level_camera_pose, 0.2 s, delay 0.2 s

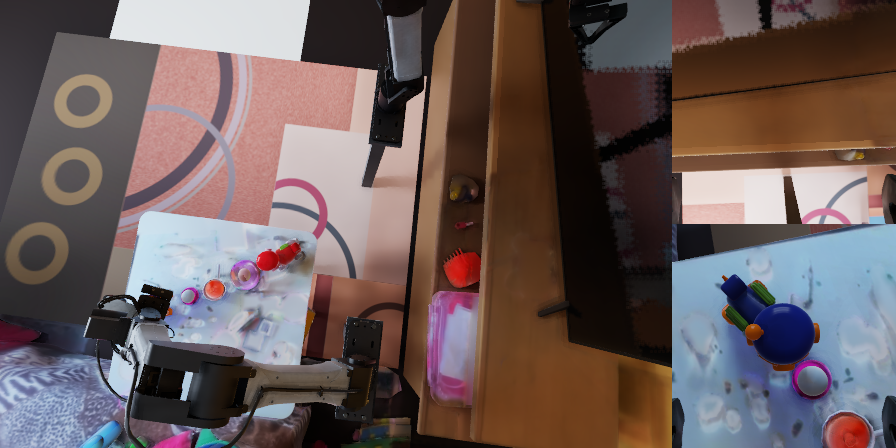R -464 893 -71, -45 89 13, 29 0 96, 98. L 408 499 433, 45 89 -9, -14 -3 -99, 98. Camera 1091, 0 99 17, 100 0 0
R384723232455589513529500596098 L602625358545589491486497401098

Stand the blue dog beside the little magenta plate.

done
